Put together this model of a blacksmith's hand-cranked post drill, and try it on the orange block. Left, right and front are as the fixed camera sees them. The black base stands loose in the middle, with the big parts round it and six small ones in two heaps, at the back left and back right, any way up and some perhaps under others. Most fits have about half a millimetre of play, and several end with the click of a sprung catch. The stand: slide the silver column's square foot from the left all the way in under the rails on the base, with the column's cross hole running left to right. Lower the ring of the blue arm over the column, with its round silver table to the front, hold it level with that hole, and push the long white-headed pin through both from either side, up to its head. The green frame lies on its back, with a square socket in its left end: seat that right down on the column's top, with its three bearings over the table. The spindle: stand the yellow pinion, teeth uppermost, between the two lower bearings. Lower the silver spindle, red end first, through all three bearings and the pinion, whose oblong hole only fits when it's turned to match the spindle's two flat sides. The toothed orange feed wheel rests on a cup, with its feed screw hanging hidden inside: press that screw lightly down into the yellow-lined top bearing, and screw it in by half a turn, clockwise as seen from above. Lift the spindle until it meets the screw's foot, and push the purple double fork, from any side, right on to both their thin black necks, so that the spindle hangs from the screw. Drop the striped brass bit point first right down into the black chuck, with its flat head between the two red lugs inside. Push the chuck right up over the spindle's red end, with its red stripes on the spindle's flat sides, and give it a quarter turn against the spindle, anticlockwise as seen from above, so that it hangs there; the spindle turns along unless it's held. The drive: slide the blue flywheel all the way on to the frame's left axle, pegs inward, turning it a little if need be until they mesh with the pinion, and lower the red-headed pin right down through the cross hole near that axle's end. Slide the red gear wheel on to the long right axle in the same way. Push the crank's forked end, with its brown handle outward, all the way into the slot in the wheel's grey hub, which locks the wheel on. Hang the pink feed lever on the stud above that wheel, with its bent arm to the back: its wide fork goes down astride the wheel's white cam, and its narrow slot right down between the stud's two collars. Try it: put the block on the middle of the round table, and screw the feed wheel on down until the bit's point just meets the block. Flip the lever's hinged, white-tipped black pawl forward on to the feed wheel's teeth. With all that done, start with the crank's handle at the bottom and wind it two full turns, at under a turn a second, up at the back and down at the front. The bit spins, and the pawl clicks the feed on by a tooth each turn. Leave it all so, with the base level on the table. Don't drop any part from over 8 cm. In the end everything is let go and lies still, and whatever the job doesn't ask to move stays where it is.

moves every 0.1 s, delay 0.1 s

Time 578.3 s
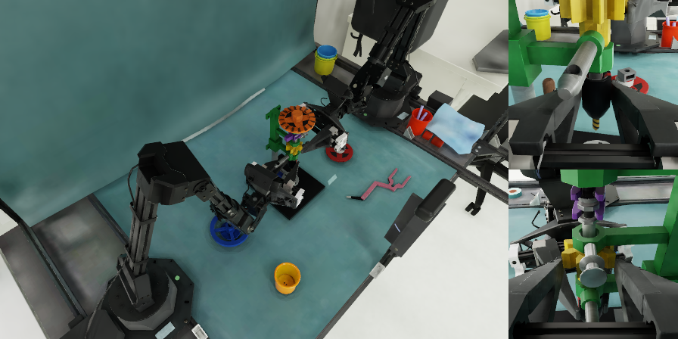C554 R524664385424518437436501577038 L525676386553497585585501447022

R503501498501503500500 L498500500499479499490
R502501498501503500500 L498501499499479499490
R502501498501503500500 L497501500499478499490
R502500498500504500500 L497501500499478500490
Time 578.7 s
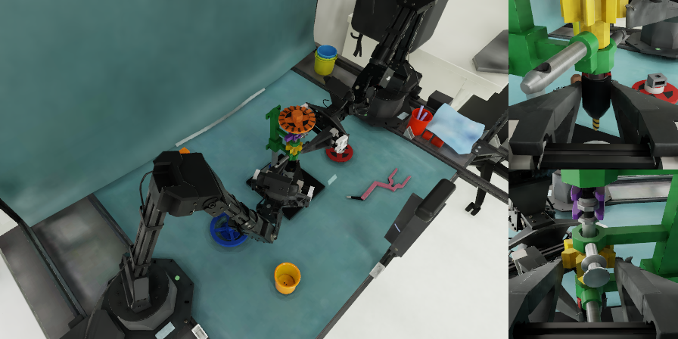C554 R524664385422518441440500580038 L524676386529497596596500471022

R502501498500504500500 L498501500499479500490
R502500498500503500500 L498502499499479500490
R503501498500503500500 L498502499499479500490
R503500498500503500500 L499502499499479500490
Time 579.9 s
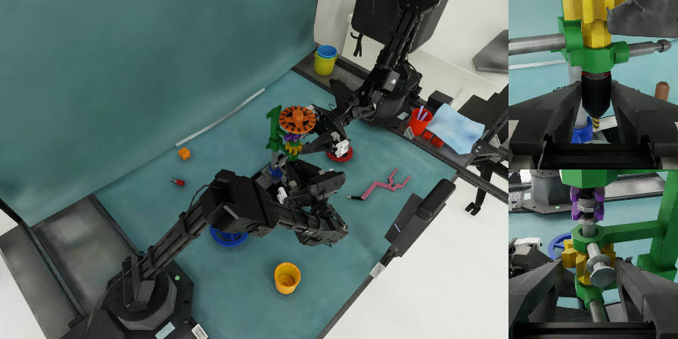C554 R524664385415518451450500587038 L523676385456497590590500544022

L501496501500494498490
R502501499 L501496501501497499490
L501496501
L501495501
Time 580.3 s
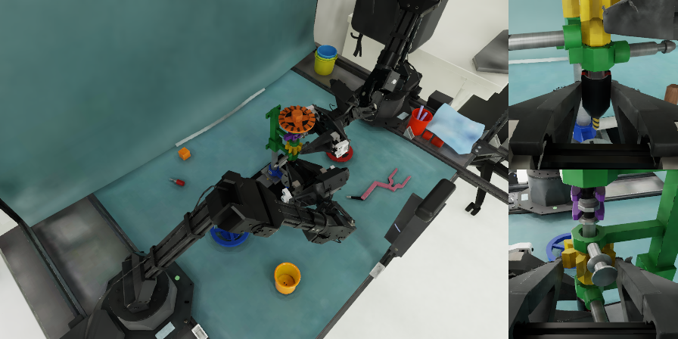C554 R524664385414518451451501587038 L523676385451498587587499549022

L501495501
L501495501
L501496501
L501496501
L501497501
L500497501
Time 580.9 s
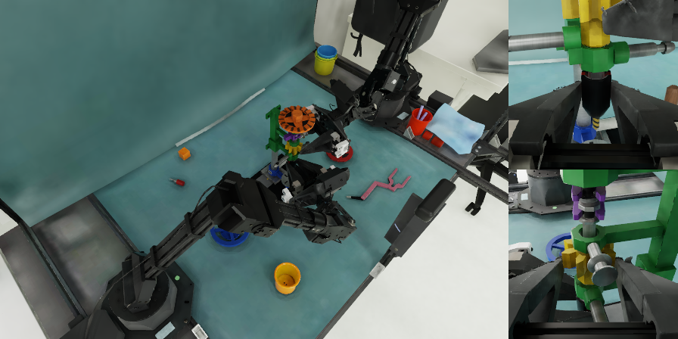C554 R524664385414518451451500587038 L524676385451498587587499549022

L500498501
L500497501
L500498500
L500498500
L500498500
R500500500 L500499500500500500514
L500500500500500500513
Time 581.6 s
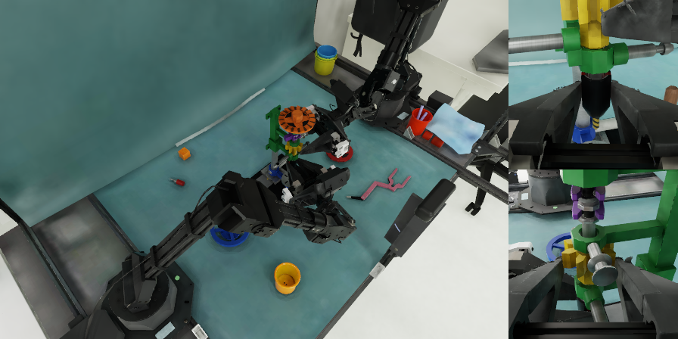C554 R524664385415518451450500587038 L524676385451497587587499549023

L500499500500500500510
hold
R499498500499500500516
R499499500499500500516
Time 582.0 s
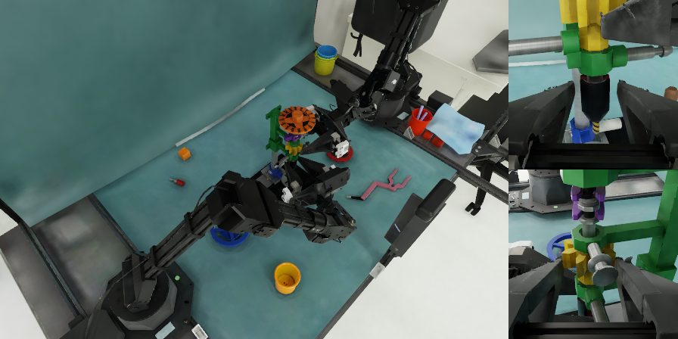C554 R524664385415518451450499587042 L524676385451497587587499549034

R499500501500501500510
R499501502
R499502502
hold
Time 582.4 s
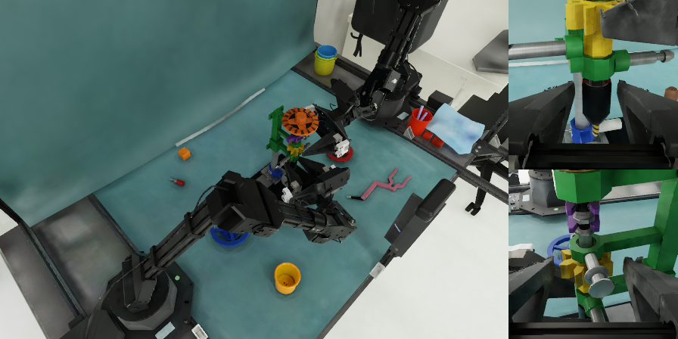C554 R524663385415518451450500587052 L524676385451497587587499549034

R499502501
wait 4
R510502505 L507501488
R519503511502499499500 L514501475500501500500
R527502515 L517501469500506501500
R529501516 L517502467499510502500
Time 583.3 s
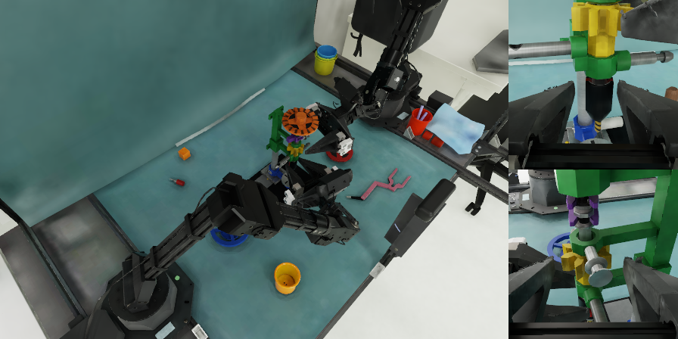C554 R529663387415518451450499587052 L526675380452497588588499548034

R528500516501497497500 L508504475498515504500
R528500515502495496500 L500502484497518504500
R524500515504492494500 L496502489496521503500
R522501514505490493500 L495503490495522503500
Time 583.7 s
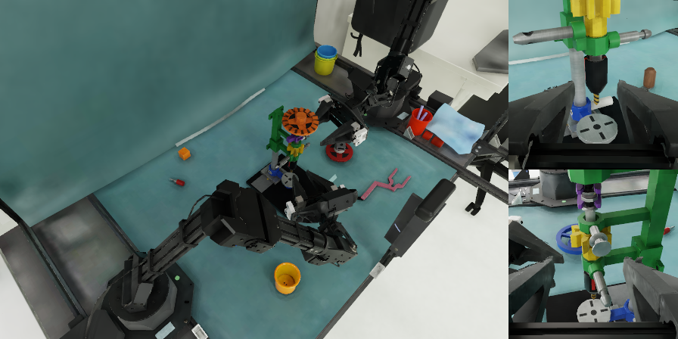C554 R538660391418521446445500584052 L528675373470499595595504530034

R515500510506489492500 L493505490493522503512
R509501506507489492500 L493505490492522502512
R506505506508489492500 L491506492491521501507
R506507505510488493500 L489507494490520500500
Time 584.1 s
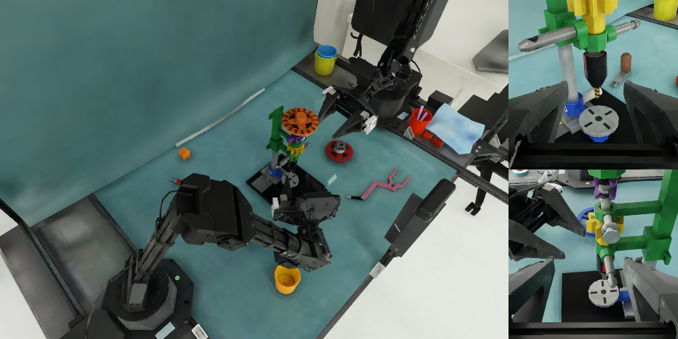C554 R542659394429531437434500575052 L525675371495508600600506505045

R506508505511489493500 L488508493489519499500
R506507505511490493500 L488509492489519498500
R506509506511491493500 L486510493488518498500
R505510507511492493500 L486511492487517498500
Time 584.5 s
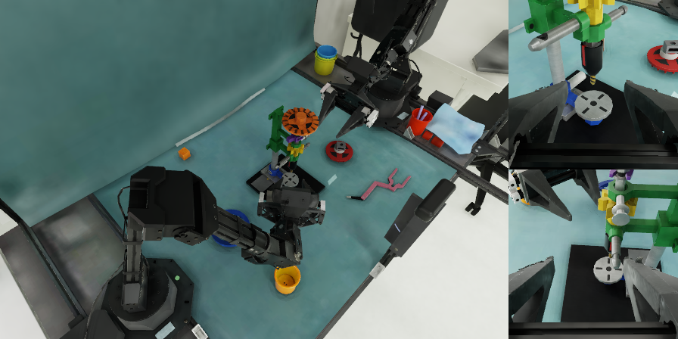C554 R545661396440544433424496565052 L522675368519520596598500481045

R504510507511493493500 L484511492486516497500
R504509507510493494500 L484511492485516496500
R505511507511493494500 L483512491484515497500
R506512507512494493500 L482513491483514497500
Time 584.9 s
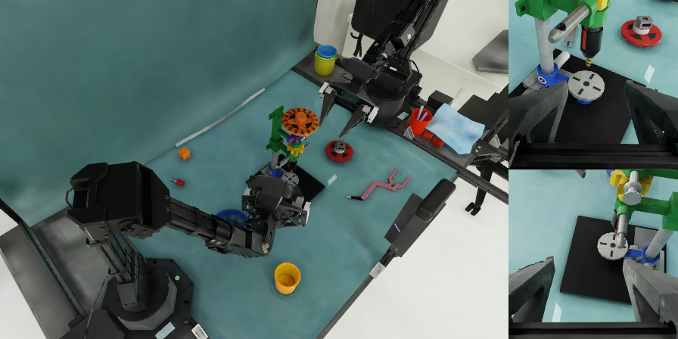C554 R547664398450557435418493557052 L518675366539533586592487463045

R506513508513494492500 L481514490482513497500
R506514510514494493500 L479515489482512498500
R506516511514495492500 L478516488481512500500
R507516511514495492500 L477517487480511501500
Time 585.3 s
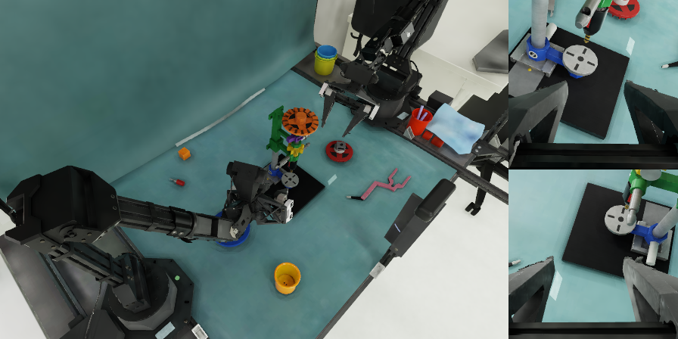C554 R550667401460570441413490548052 L512675363554546570584472453045

R507516511514495492500 L476518487480510504500
R507516511514495492500 L475518487481509506500
R508516510514494492500 L477514489482508508500
R510516510515494491500 L479511490482507510500
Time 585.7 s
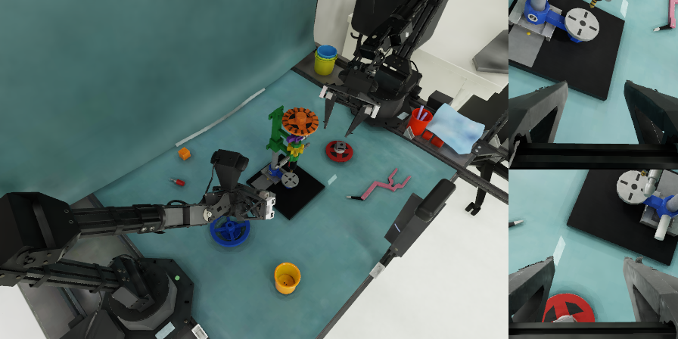C554 R554671405470581451408489539052 L504677359560560553579463451045

R510516511515494491500 L479511491482506513500
R510516510515494492500 L480510492483507516500
R511517511515494492500 L479513492483506519500
R511517511515494492500 L480515493483504519500
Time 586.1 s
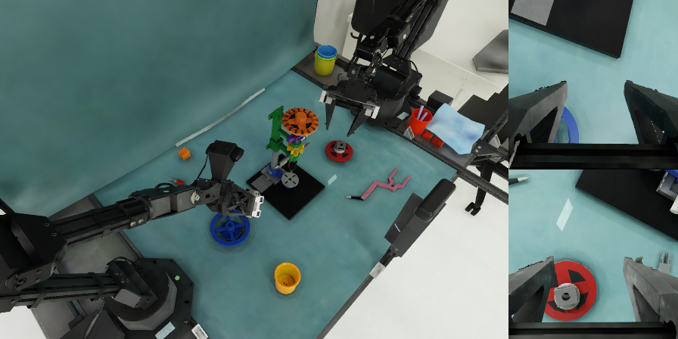C554 R557676409480591464405491530052 L497678356553577535581467452045

R512517511515495492500 L482515494484504520500
R512517511515495492500 L483514494484504520500
R512517511515495492500 L484513493485505521500
R512518512516495492500 L486513492486505522500
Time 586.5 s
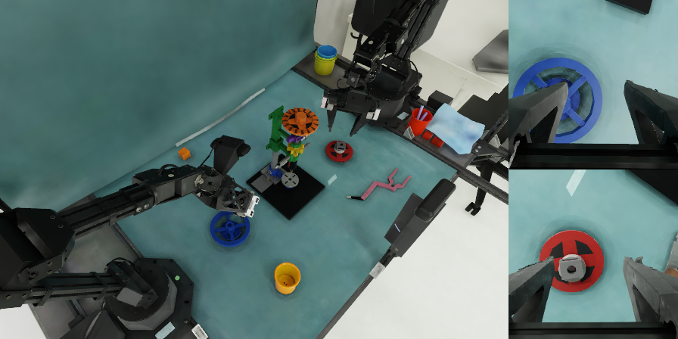C554 R560680413489597479403493521052 L491681354536591519584478451045

R511519511515495492500 L487514493487505522500
R511518511514495493500 L489514493488505522500
R511519511512496494500 L491514495490504519500
R510518510510497494500 L493513495492503515500
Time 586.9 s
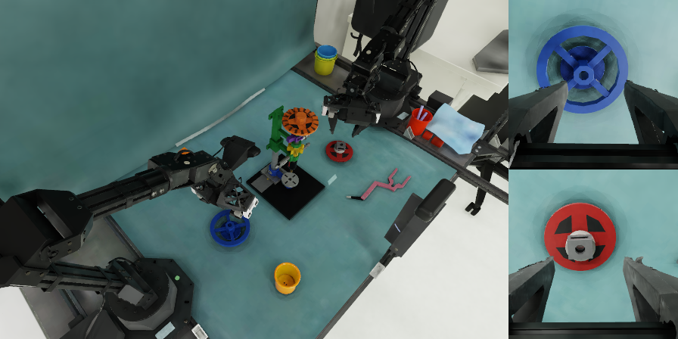C554 R563685417496600494401497514052 L486683352514599508585492448045

R511517510509499494500 L495513496493502512500
R510515510507499495500 L497511496494501510500
R508513506505500497500 L499513497495500507500
R506512505503500497500 L500515498496500505500
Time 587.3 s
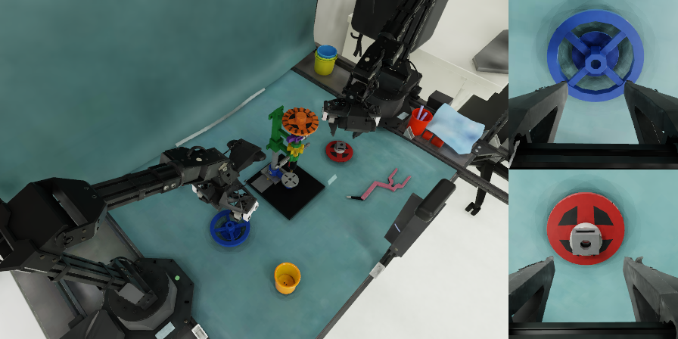C554 R564688418498600499401499512052 L484685351504600504584499446045

R505511504503500497500 L500516498496499504500
R504511504502501497500 L501516498496499503500
R504511504502500498500 L500517497496499503500
R504510503 L499517497496500503500
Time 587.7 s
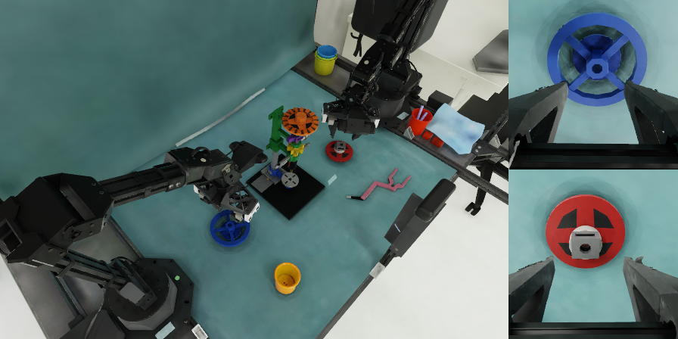C554 R564690417498600499401498512052 L485687352503600504584499446045

R505509505503500497500 L497515495496500504500
R506508506503500497500 L497513494496499504500
R505507506503501497500 L498512494496499504500
R505507506503501497500 L498511494496499503500
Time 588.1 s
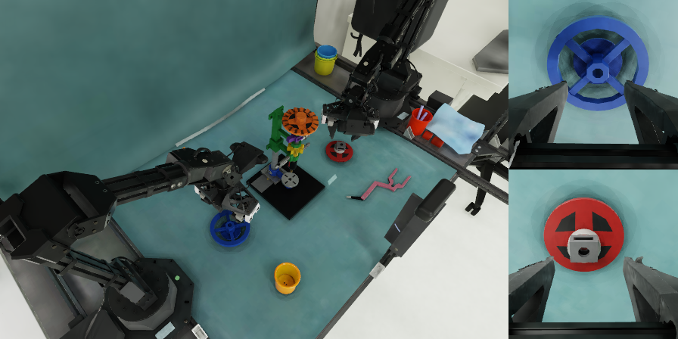C554 R563690417498600499401498512052 L485688353503600504584500446045

R506507506503501497500 L498511494495500503500
R505505504 L498511494495500503500
R504504503 L498508496497500502500
R502502502 L499504497
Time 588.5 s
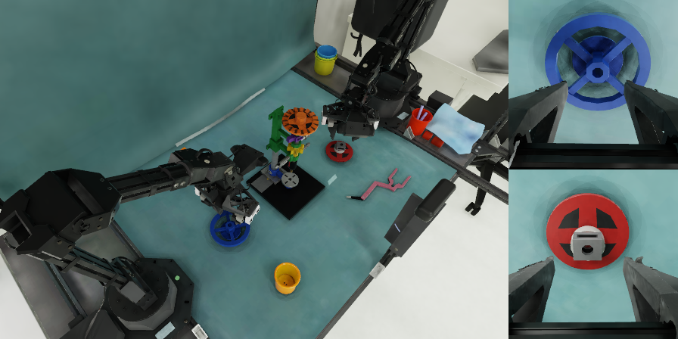C554 R565692418500600501401500512052 L484690352501600501585500447045

L500502498
hold
hold
hold
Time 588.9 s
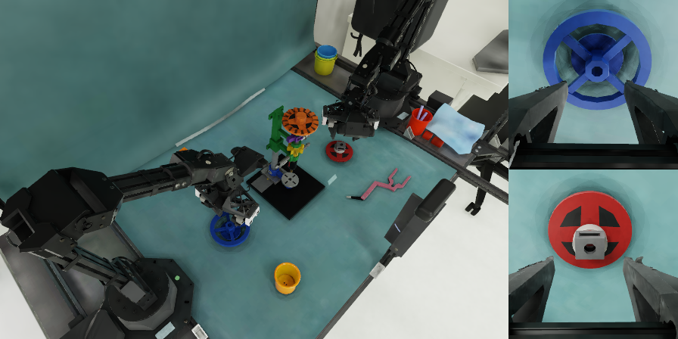C554 R565692419501600501401501512052 L484691351500600501585500447045

hold
R499508499 L500508500
R499515500 L500515500
R500518500 L501517500
R500514500499501500500 L501514500
R499511499 L501512500
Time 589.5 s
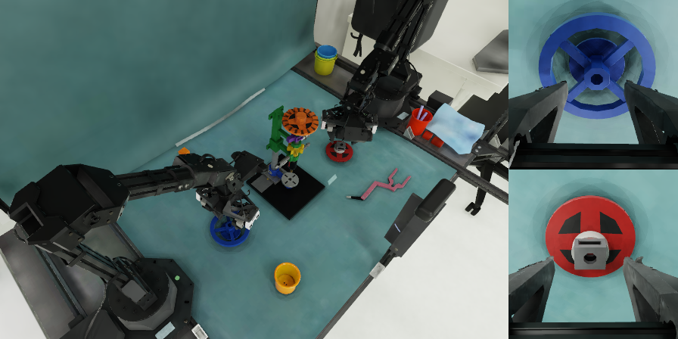C554 R565697419501600501401501513052 L484696351500600500584500446045

R499509499 L501510499
R499508500 L500509500
R499508501 L500509500
R499509501 L500508501
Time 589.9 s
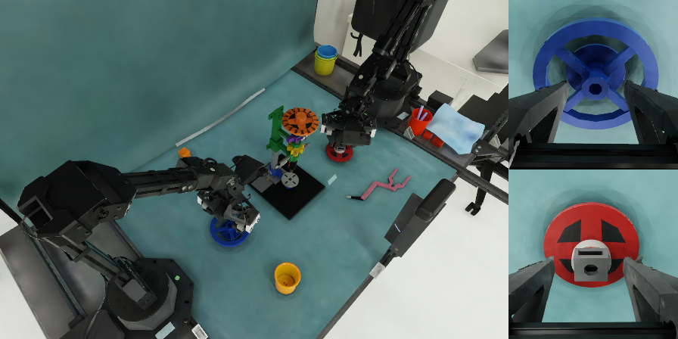C554 R565700418501600501401501513052 L484699351500600500584500446045

R499508500 L499509500
R499505500 L499506499
R499502501 L500503500
hold
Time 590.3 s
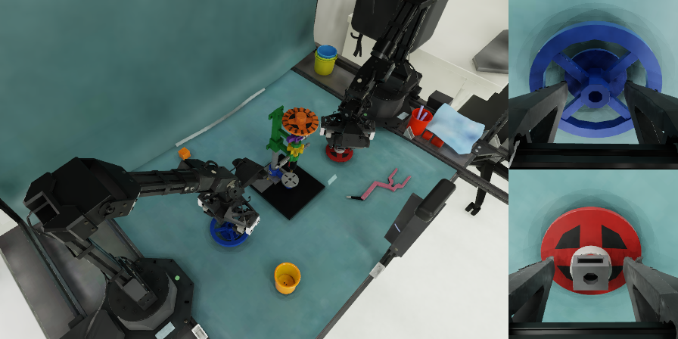C554 R565702418501600501401501513052 L484701351500600500584500446045

R499501501500499501460 L500500501500499500463
R499501501500499501460 L500500500500499500463
R499500500500500501472 L500500500500499500477
R500500500500500500486 L500499501500499500487
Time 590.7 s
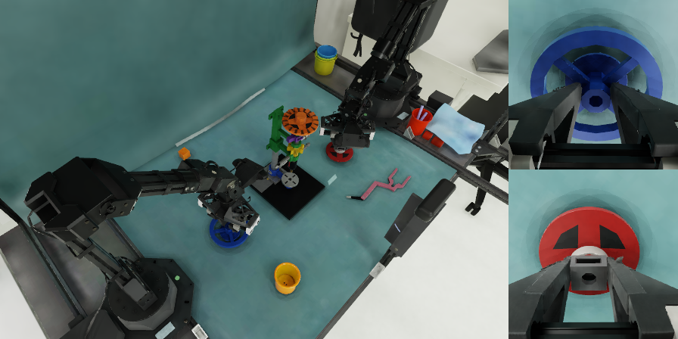C554 R565702418501600501401501513025 L484702351500600500584500446022

R500500501500500500486 L500500500500500500487
R500500500500500500486 L500500500500500500487
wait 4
R497485498499501501490 L502485502501500499490
R495469495498502501490 L505470504502500498490
R491465492493503505490 L506468505505500494490
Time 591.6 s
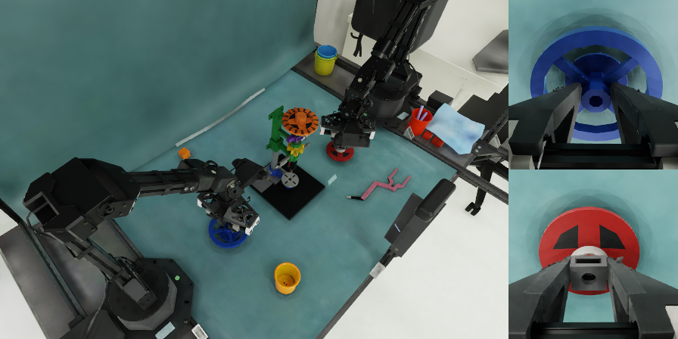C554 R566699419502600502401502513025 L484699350499600500585500447022

R489468490488504509490 L505473503508501491490
R486473488485505512490 L505478503511501488490
R485476487483506513490 L505482503513501486490
R485478487482506513490 L506485504515501485490
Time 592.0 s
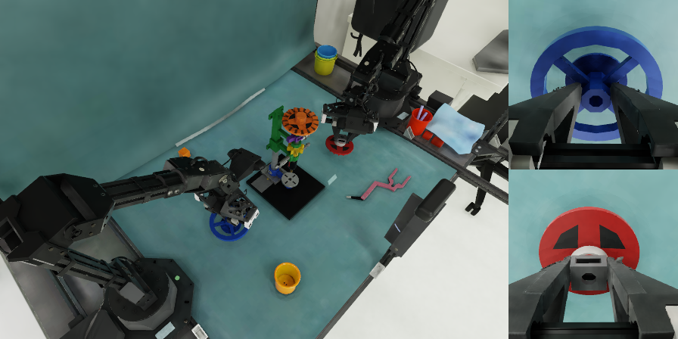C554 R562690415490599487402492519025 L485691351512599511584496446022

R484480487482506513490 L506487505515501485490
R484480487482506513490 L506488505515501485490
R484480487482507513490 L506488505515501485490
R485481488481507513490 L507488505515501486490
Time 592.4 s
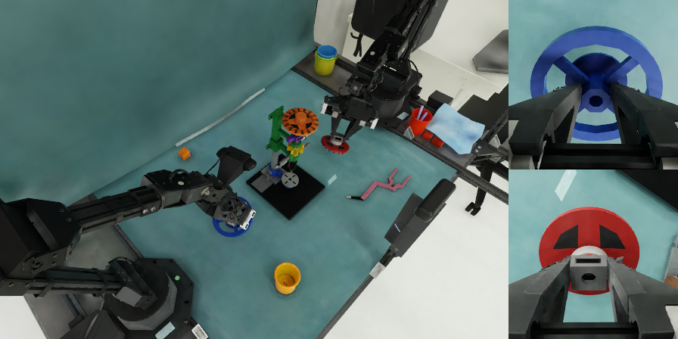C554 R557685411474591468406483528025 L487686352529592527583490445022

R485481488481506513490 L507488506515501486490
R485481489481507513490 L506489506515501486490
R485481489481507513490 L507488505515501486490
R486483490481506512490 L507488506516501486490
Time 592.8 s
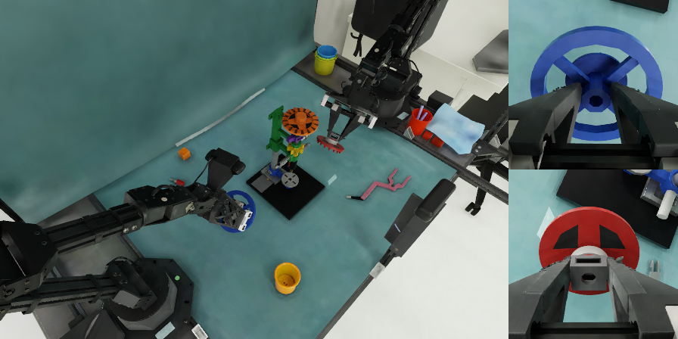C554 R553680408458578453411477540025 L489683354543580542581486443022

R486483491482506512490 L507488506516501486490
R486485492482506511490 L508487506516501486490
R487487493483505511490 L509486506516501485490
R488487493483504511490 L509488506515501486490
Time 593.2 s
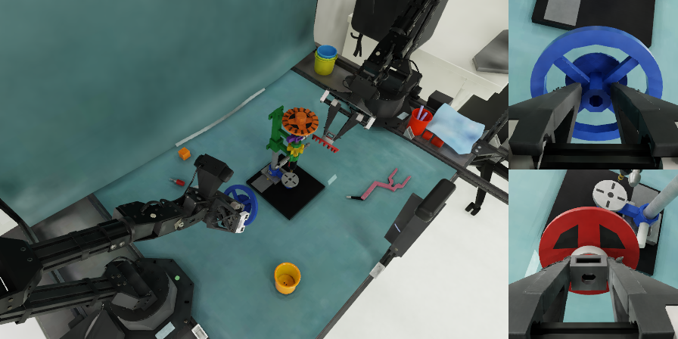C554 R549676404446560441417476551025 L491679355556563555578483440022

R489488494483504510490 L509489506515501486490
R490489495482505508490 L510488506515501487490
R491489496481506507490 L510488505515501487490
R491490498481505508490 L510486506515501488490
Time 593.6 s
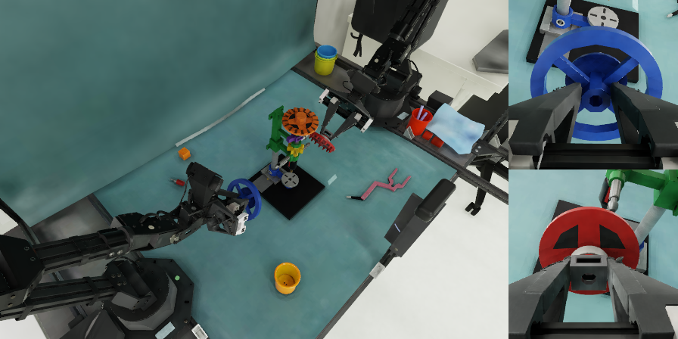C554 R546673403438544435422479559025 L493675357564545563575481437022

R492489499481505508490 L509486507515501489490
R494492501481505508490 L509487507515500490490
R496493503482504508490 L510487507515500490490
R498495504482503507490 L513484509515500489490
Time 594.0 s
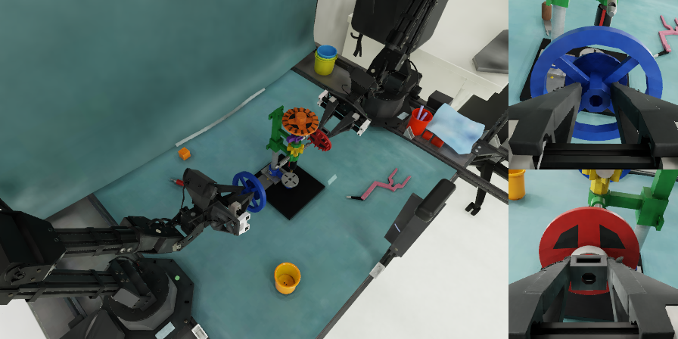C554 R544671403431521431428487568025 L497670359569522569572482433022

R500497505484502506490 L514481512515500490490
R500498504490502504490 L510485509511500493490
R500499503492501503490 L512486510510500494490
R500501503492501502490 L513488511509500494490
